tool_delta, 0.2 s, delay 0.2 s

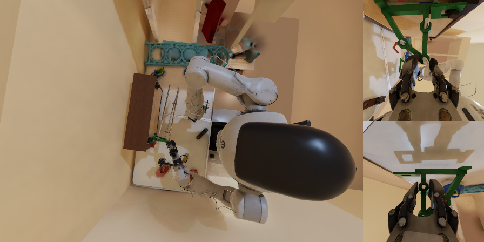R 138 1121 186, 20 91 36, -86 -1 50, 27. L -76 946 -106, -38 3 92, -8 -100 0, 25. Camera 1189, 0 100 4, 100 0 0

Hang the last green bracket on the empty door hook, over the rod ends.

R494500501513529516478 L500500500500500500487
